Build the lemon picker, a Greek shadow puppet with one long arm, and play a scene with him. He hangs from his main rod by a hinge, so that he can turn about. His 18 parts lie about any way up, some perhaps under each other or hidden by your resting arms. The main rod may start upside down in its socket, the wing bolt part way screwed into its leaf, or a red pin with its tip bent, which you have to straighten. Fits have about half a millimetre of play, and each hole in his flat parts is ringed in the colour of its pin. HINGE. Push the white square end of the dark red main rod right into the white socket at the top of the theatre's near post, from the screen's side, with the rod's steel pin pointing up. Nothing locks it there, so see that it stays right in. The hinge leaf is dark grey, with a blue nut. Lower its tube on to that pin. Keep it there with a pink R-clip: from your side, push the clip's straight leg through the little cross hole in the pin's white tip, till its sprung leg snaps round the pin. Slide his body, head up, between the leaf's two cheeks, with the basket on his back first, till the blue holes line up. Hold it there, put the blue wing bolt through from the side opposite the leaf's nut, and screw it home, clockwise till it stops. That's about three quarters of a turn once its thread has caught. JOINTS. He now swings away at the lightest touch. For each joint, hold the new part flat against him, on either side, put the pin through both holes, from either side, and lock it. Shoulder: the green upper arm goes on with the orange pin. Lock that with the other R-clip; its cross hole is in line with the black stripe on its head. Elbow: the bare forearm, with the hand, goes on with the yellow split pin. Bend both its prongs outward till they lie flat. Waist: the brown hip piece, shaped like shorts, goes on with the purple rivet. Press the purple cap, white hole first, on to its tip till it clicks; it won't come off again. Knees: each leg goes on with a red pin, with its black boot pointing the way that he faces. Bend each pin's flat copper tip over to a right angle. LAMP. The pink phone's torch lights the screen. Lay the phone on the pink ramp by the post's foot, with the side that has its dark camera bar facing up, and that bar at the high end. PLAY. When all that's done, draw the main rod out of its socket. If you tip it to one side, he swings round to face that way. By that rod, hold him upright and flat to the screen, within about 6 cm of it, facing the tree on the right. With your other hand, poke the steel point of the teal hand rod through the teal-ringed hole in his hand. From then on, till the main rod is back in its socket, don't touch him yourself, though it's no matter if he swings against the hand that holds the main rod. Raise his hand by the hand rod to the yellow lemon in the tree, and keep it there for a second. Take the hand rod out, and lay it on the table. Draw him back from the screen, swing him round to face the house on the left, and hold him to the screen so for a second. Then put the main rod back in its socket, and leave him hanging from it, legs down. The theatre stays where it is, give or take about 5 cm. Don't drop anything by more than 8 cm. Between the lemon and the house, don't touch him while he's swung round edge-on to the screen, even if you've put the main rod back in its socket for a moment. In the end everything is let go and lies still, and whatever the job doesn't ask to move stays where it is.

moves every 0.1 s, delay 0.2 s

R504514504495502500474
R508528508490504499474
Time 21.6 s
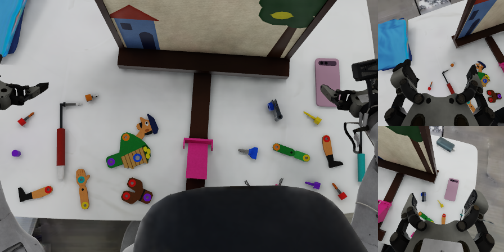C580 R599708322481560578597500523121e590700202 L403704325533558574592499460121e415690211

R509534511488504499484
R504519508493502499500
R504519507493502499500
R507527509490504499500e511496516
R509533511488504499500e513494520
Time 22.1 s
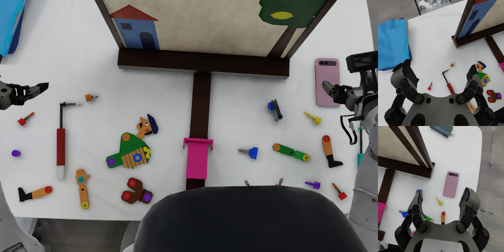C580 R602720325487571569598502517096e592700209 L403704325533558574592499460121e415690211

R506519507493502499500
R506519507493503499500
R508528509490504499500
R508534510488504499500
R505518507493502499500e508494516
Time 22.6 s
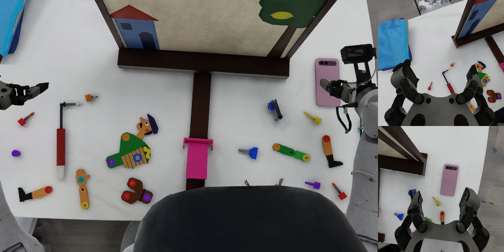C580 R606733329492582557599502510096e595698217 L403704325533558574592499460121e415690211

R505518508493502500500e509492517
R510527509490504499500
R509530510489504499500
R504518508493502499500
R502514507494502499500
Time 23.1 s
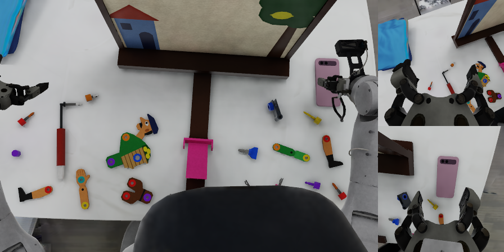C580 R610747332497591542600502503096e597695228 L403704325533558574592499460121e415690211

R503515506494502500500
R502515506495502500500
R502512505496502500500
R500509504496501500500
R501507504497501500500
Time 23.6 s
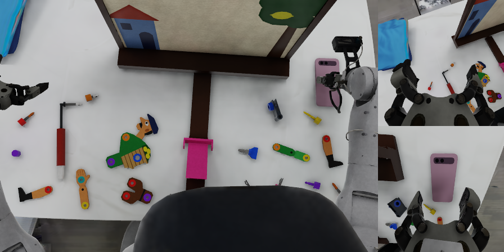C580 R612755335500595532600501499096e596691237 L403704325533558574592499460121e415690211

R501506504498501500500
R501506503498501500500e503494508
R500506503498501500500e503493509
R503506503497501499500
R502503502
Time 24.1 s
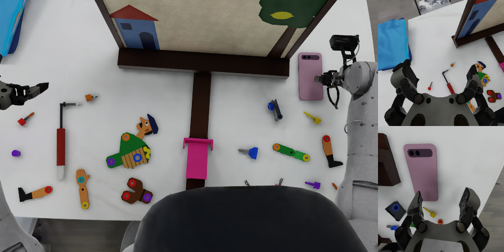C580 R612759336500596527600501497096e596688242 L403704325533558574592499460121e415690211

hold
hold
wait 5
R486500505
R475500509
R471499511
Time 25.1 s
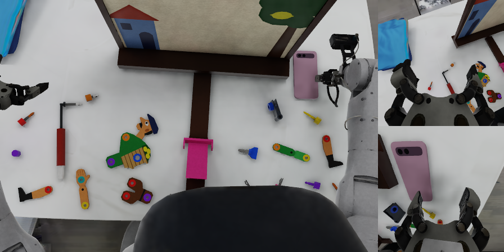C580 R613760337501597525600500496096e595687245 L403704325533558574592499460121e415690211

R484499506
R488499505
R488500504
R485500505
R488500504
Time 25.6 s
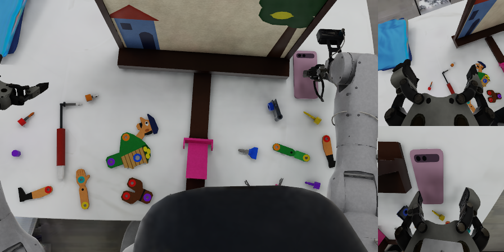C580 R604760340501597525600500496096e591687247 L403704325533558574592499460121e415690211

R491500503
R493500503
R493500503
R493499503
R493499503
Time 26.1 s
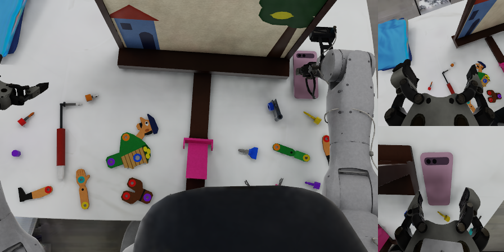C580 R598760342501597525600500496096e589686249 L403704325533558574592499460121e415690211

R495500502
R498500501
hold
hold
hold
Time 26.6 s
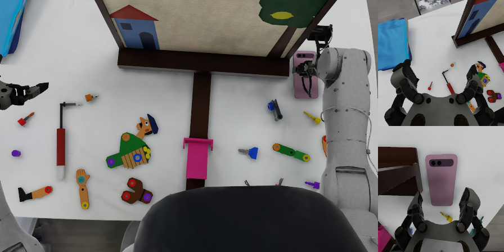C580 R596760343501597525600500496096e587686250 L403704325533558574592499460121e415690211

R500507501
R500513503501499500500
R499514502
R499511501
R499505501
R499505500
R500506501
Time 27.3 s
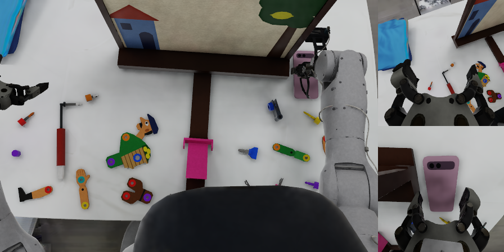C580 R596765344501596526600500497096e587685251 L403704325533558574592499460121e415690211

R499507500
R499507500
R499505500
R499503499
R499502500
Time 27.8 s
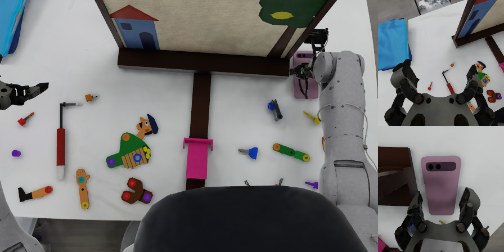C580 R596768344501597526600500497096e586684253 L403704325533558574592499460121e415690211

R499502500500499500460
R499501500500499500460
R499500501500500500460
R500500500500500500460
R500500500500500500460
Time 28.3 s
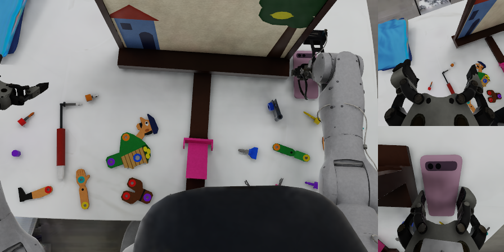C580 R596769344501597526600500497081e586684253 L403704325533558574592499460121e415690211

R500500500500500500460
hold
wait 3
R500497500 L500513491494497501460
R500493500 L500525482488494503460
R500492501 L502524483489496503460e490494483
